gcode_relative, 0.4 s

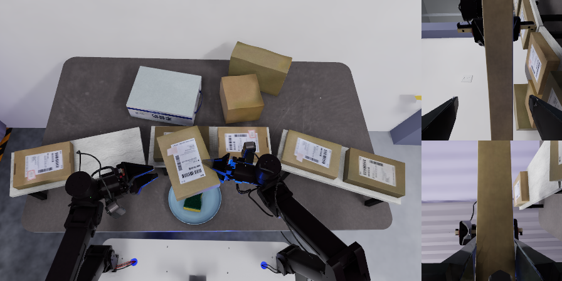R 263 -16 279, 20 98 -1, -3 0 -100, 29. L 233 138 288, 34 -94 1, 1 0 -100, 72. Camera -13 0 1041, 42 -4 -91, 0 -100 4

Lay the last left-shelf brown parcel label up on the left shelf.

T1 G91 G1 X-1.1 Y1.3 Z-0.7 A0.1 B0.0 C0.2 S17.3
T2 G91 G1 X0.0 Y0.1 Z-1.7 A0.0 B0.3 C0.0 S70.9
